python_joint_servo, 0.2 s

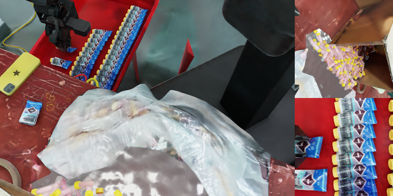R joints -49 -59 102 -43 23 -37 27, 322 -551 -148, 0 0 -100, 83 55 0, 20. L joints 30 24 67 -155 2 78 -86, 259 424 255, 75 -32 -57, -39 -92 1, 105. Camera 528 246 802, -30 -39 -87, -79 61 0
right.servo_j([-0.848, -1.036, 1.783, -0.757, 0.409, -0.647, 0.471])
right.gripper.move(0.020)
left.servo_j([0.522, 0.424, 1.161, -2.713, 0.028, 1.362, -1.493])
left.gripper.move(0.105)

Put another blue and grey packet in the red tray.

right.gripper.move(0.007)
